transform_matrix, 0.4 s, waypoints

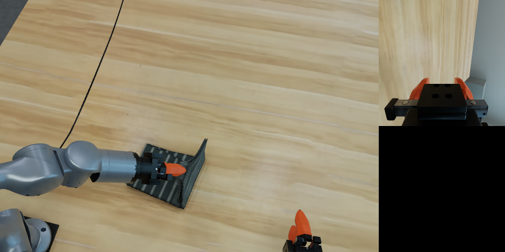R 154 -222 184, 85 4 -53, 53 1 85, 45. L 218 56 182, 27 -72 -64, 10 68 -72, 12. Camera 28 -7 918, 38 8 -92, 20 -98 0
right matrix: -0.040 0.533 0.845 0.154 0.999 0.015 0.038 -0.222 0.008 0.846 -0.533 0.184; gripper: 0.045
left matrix: -0.956 0.103 0.273 0.218 -0.131 0.684 -0.717 0.056 -0.261 -0.722 -0.641 0.182; gripper: 0.012

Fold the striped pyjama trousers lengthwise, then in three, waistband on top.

right matrix: -0.037 0.533 0.845 0.154 0.999 0.016 0.034 -0.222 0.005 0.846 -0.534 0.184; gripper: 0.046
left matrix: -0.957 0.089 0.276 0.223 -0.159 0.633 -0.758 0.079 -0.242 -0.769 -0.591 0.180; gripper: 0.001
